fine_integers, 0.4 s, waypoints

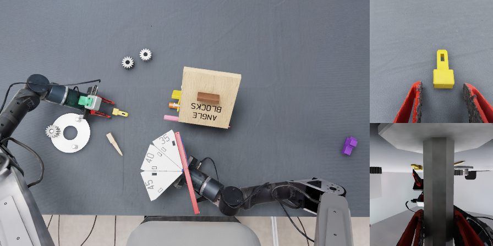R 266 68 79, 50 80 -33, -85 53 0, 24. L 444 271 25, -22 -77 -60, -96 28 -1, 40. Camera 279 0 995, 11 1 -99, -2 -100 -1
26587,6778,7947,-9515,17171,6774,2387,44429,27127,2503,13850,-18500,7039,4001

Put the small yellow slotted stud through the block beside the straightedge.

26551,6633,7747,-9501,17272,6712,0,44018,25967,1381,13884,-18502,6924,4054
